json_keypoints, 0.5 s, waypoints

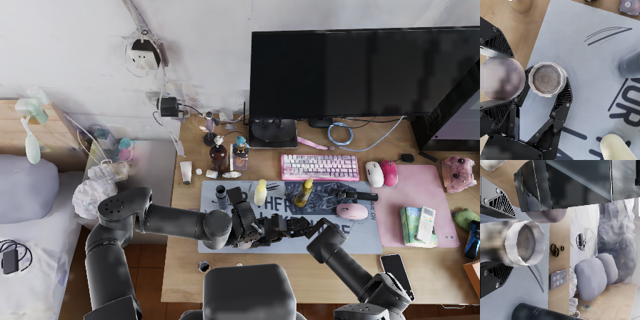R 354 8 40, -3 92 -39, 100 4 0, 54. L 309 -10 118, -1 0 -100, 33 -94 -1, 54. Camera 38 7 1233, 46 0 -89, 1 -100 0
{"right": {"points": [357.5, -102.0, 87.4, 316.8, 6.9, 40.0, 390.3, 9.6, 40.2]}, "left": {"points": [309.7, -10.6, 237.8, 320.9, -45.2, 117.5, 296.2, 24.7, 118.0]}}

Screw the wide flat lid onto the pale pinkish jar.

{"right": {"points": [357.6, -101.2, 87.4, 319.9, 7.7, 40.0, 387.0, 10.3, 40.2]}, "left": {"points": [353.3, 5.3, 225.9, 362.7, -22.5, 105.8, 342.7, 33.6, 106.0]}}
